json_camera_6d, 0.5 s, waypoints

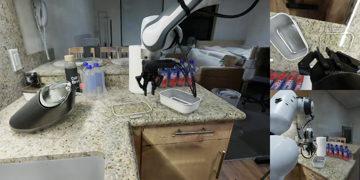R 71 15 753, 0 93 36, -96 10 -26, 36. Camera 360, 1 -93 -36
{"arm": {"position": [0.071, 0.015, 0.753], "rotation": [0.281, 0.344, -0.896, -0.960, 0.101, -0.263], "gripper": 0.036}}

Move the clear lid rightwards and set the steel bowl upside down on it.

{"arm": {"position": [0.071, 0.032, 0.758], "rotation": [0.286, 0.343, -0.895, -0.958, 0.099, -0.268], "gripper": 0.036}}
